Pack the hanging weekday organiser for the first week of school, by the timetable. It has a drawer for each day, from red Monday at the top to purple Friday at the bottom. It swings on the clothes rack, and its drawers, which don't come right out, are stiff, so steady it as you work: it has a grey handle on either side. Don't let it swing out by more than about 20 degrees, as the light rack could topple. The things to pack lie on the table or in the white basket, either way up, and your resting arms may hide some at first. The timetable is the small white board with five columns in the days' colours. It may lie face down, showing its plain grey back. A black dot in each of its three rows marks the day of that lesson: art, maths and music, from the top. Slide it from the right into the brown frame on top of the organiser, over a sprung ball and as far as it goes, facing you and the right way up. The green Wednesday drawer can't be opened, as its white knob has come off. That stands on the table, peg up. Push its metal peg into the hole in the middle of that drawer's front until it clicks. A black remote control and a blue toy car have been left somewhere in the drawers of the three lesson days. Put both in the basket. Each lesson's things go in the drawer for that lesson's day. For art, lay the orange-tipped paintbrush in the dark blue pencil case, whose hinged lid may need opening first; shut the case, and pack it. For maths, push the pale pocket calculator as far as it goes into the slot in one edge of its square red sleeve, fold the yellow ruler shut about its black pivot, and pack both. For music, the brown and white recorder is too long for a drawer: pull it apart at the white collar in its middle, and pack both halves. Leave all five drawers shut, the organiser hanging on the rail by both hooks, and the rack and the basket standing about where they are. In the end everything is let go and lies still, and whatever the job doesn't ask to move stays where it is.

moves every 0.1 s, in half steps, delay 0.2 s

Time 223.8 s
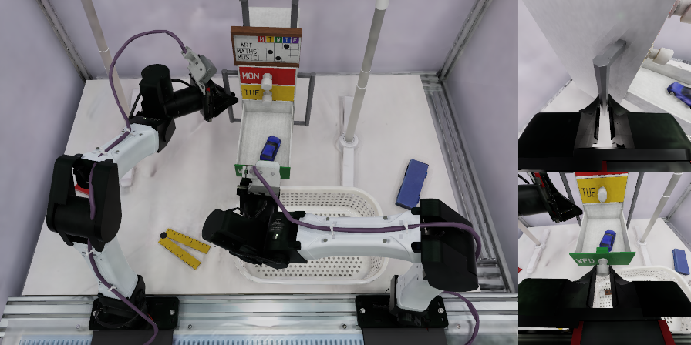C559 R500679354506513599600503493023 L483676411586511550550502413012

R510508494498498492490 L501500495
R510508494498498492490 L500500496
R510508494498498492490 L502500496
R510508494498498492490
R510508494496498493490
R510508494496498493490
R510508494498498492490
R510508494497498490490
R510508494497498490490
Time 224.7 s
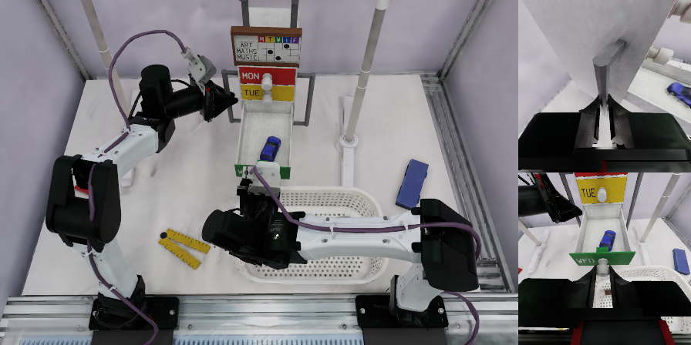C559 R500678354507513599600504493023 L483676411586511550550502413012

R510508494497498490514 L501500497499504498526
R510508494497498490514 L501500497499504498526
R510508494497496490513 L501500497499502498524
R510504506 L502496499
R511498514 L503496498
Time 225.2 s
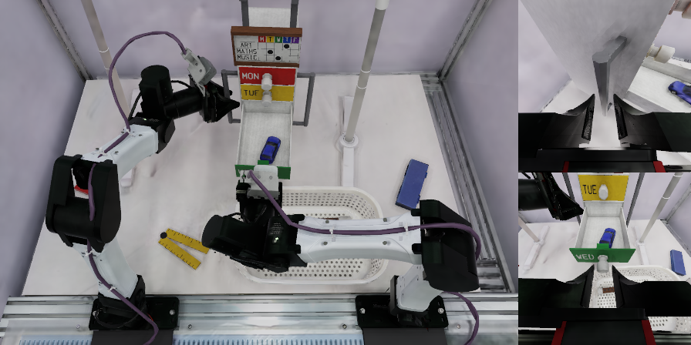C559 R500679352505513599600500495035 L483677411586512550550503413035

R505488513500504504500 L503496498
R503484512501504509500 L505496497
R497472502502502511500 L494492490
R489460493503500512500 L481490483
